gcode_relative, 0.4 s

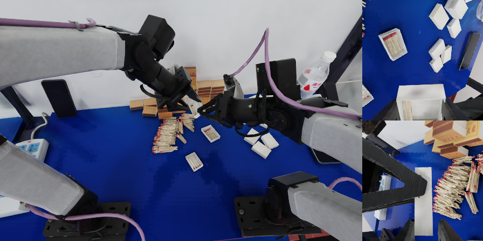R 223 -68 160, 40 78 -48, 19 -59 -79, 19. L 254 -38 162, 3 -65 -75, 21 -73 65, 33. Camera -84 -5 540, 60 0 -80, -3 -100 -2

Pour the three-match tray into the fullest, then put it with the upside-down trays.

T1 G91 G1 X-0.5 Y0.2 Z-0.3 A0.2 B-0.2 C-0.1 S11.7
T2 G91 G1 X-0.3 Y1.0 Z-0.7 A0.3 B0.0 C0.0 S31.7
